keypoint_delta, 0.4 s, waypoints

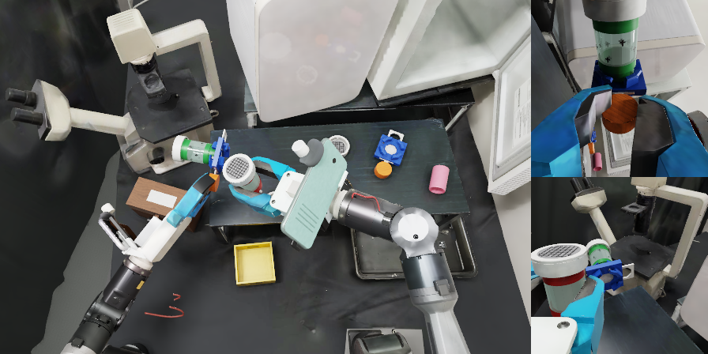R -39 588 252, -82 32 48, 47 -10 87, 44. L -118 658 277, 53 -17 83, 0 -98 -20, 26. Camera 910, 0 92 40, 100 0 0

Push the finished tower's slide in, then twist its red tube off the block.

R500500500521495538480504462 L505506498508541504495486499
